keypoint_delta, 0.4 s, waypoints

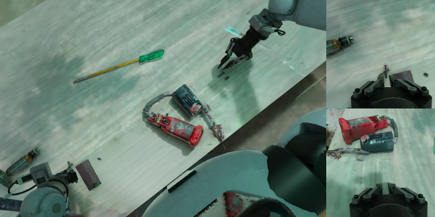R 207 963 365, -53 75 -40, -59 1 80, 14. L -315 981 10, -11 94 32, 94 0 33, 13. Camera 1011, 0 98 22, 100 0 0

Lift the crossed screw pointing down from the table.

R448464505496499503501498496 L498511503488502494513502502
